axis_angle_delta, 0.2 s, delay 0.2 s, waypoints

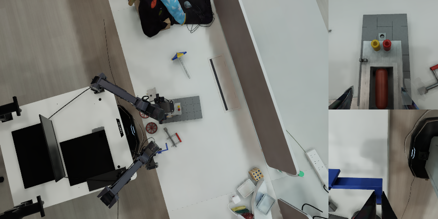R 210 -194 56, 12 2 -99, -99 4 -12, 7. L 383 16 189, 58 -6 -82, -16 -99 -4, 64. Camera 334 -94 1469, 3 9 -100, 95 -30 0

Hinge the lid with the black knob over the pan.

right position: -6.8 7.6 0.5; rotation: -0.68 -0.28 0.68 42.5; gripper: 0.0
left position: -3.3 4.7 3.6; rotation: 0.17 0.26 -0.95 13.5; gripper: 3.9
